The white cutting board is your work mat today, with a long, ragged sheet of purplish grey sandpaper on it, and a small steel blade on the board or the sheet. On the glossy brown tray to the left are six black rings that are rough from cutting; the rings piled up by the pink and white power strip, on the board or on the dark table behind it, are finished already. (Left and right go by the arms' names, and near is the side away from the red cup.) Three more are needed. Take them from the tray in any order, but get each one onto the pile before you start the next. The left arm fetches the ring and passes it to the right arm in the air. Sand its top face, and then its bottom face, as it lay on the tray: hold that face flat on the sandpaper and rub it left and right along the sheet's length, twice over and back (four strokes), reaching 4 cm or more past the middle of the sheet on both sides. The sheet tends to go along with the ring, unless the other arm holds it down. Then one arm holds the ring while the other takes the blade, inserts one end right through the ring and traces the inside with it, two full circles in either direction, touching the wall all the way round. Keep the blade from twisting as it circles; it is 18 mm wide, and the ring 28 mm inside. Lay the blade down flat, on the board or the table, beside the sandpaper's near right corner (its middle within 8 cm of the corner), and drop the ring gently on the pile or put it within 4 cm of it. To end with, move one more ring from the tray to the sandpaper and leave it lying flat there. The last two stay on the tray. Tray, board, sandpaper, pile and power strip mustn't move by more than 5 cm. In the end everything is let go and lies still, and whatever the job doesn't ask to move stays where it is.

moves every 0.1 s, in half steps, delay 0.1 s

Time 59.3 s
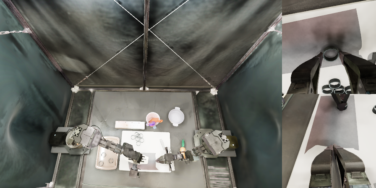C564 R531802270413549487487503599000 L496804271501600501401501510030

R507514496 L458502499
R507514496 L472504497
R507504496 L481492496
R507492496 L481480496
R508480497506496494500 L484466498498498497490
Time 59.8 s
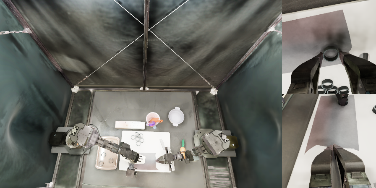C564 R531802270414549487487503599000 L492804272501600501401501510030

R506468501507494496500 L494452502495498489490
R507468510517488493540 L504454509490498475490
R509478520527484489540 L509462518487496466490
R511486531532480486530 L514468524485496457490
R509488535533476485510 L515472529486496454490
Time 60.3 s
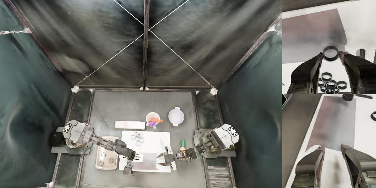C564 R533797271419556486478492597035 L492798273514599496401514509030

R509490535535474484500 L515472529488496453490
R508488530534472487500 L515474529489494452490
R503486527533470488500 L515472529489494452490
R501484526533470488500 L515474529490494453490
R500484529532470486500 L516474530492494452490
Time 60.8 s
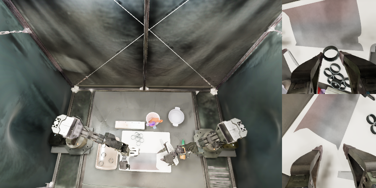C564 R536796278428568487459474587040 L497794278544589489411545504030

R501486526532468486500 L517474532494494451490
R501486526529468485500 L517474532494492451490
R499488527529468485500 L515474533496494452490
R498488526529468485500 L516474538499490452490
R499488527528466484500 L516472538496486452490
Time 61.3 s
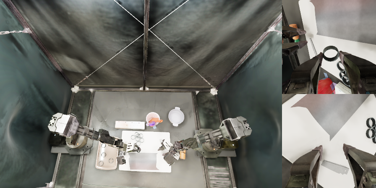C564 R538794284442580488434461564040 L502788284576564486435576500030

R501490526528464484500 L515476540498486453490
R499490527525466483500 L512480540499490455490
R499490527522466483500 L513482537501490456490
R500490524521466481500 L514482539501490456490
R501494526520464479500 L513480537503490455490
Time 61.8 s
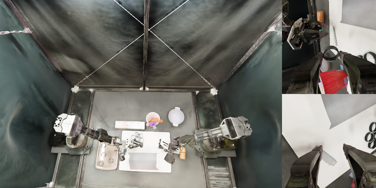C564 R539793289456590491414462535040 L508781291594532492467594495030

R501494526519464478500 L511480538506490455490
R502496525518464476500 L506484530506492462490
R501496526518464476500 L502488525504492471490
R502498525515464476500 L500494517500494483490
R502498525513464477500 L499496510501496490490
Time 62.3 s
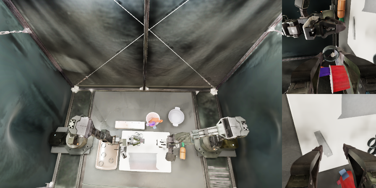C564 R540793294475597495403475504040 L511777297600504498495600497030

R500496517509476484500 L500496507
R498496516507480486500 L501496504
R498496516506476484500 L499496503
R500496517508476483500 L499498503
R500496517507476481500
